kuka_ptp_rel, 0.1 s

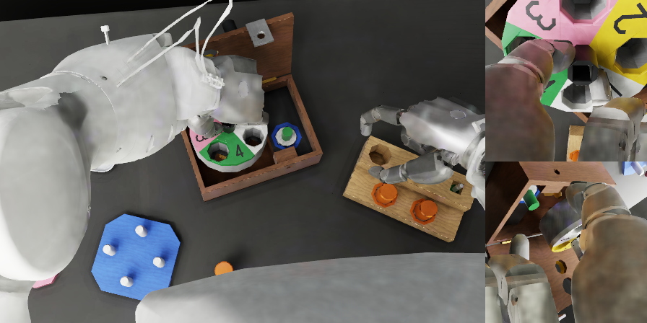R joints 96 -57 -42 97 -76 -26 0, 407 -174 134, -1 50 -87, -100 -1 0, 48, tips -52 -69 199, -49 -124 198, -22 -77 97, -3 -81 92, 17 -86 82. L joints 114 3 -74 67 -90 -28 16, 474 30 123, 14 17 -98, 31 -94 -12, 19, tips -41 87 192, -40 114 193, -17 81 98, 1 83 91, 21 85 83. Camera 196 38 899, 27 -3 -96, -10 -99 0

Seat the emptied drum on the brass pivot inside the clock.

R: GRIP(50.0)
L: PTP_REL {A1 -1.77, A2 -1.10, A3 1.72, A4 -1.34, A5 -1.92, A6 1.02, A7 0.05}
L: GRIP(0.0)
